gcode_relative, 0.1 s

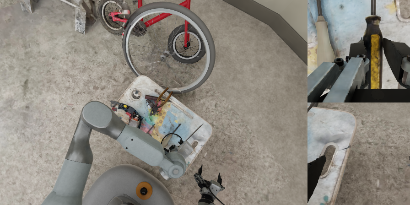R 415 -213 141, 80 11 -59, 13 -99 0, 92. L 410 -28 81, 24 -6 -97, -23 -97 0, 21. Camera 361 103 1080, 19 13 -97, 55 -83 0

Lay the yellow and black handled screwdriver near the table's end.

T2 G91 G1 X-5.7 Y-18.3 Z-10.5 A-0.2 B0.4 C1.3 S0.0
